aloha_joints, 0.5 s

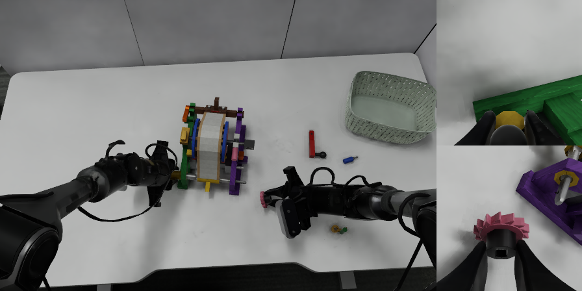R joints 16 105 -29 -69 -34 -28, 267 -110 40, 30 64 -71, 79 25 56, 19. L joints -21 104 -50 -28 18 -76, 330 125 51, 30 -30 -91, 92 -15 35, 20. Camera 14 11 861, 43 0 -90, -4 -100 -2
[-0.367, 1.807, -0.866, -0.480, 0.307, -1.331, 0.20, 0.271, 1.838, -0.500, -1.199, -0.601, -0.497, 0.19]

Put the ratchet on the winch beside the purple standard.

[-0.367, 1.807, -0.866, -0.480, 0.307, -1.331, 0.00, 0.143, 2.068, -0.575, -1.156, -0.993, -0.255, 0.00]
